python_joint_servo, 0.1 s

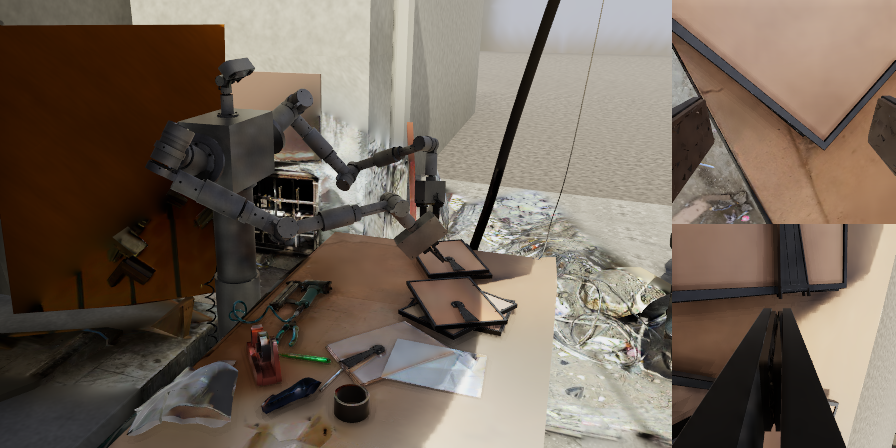R joints 162 -110 -103 -39 25 54 -74, 642 134 101, 51 45 -74, 71 28 65, 0. L joints 52 86 -96 -80 -39 105 -1, 542 429 106, 7 -25 -96, -35 -91 21, 78. Camera 939 -1676 875, -32 88 -34, 94 34 0
right.servo_j([2.824, -1.913, -1.793, -0.687, 0.437, 0.940, -1.292])
right.gripper.move(0.000)
left.servo_j([0.909, 1.498, -1.676, -1.401, -0.686, 1.831, -0.016])
left.gripper.move(0.078)

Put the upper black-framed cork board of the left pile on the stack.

right.servo_j([2.819, -1.918, -1.796, -0.664, 0.443, 0.912, -1.298])
left.servo_j([0.902, 1.495, -1.673, -1.359, -0.689, 1.806, 0.030])
left.gripper.move(0.077)
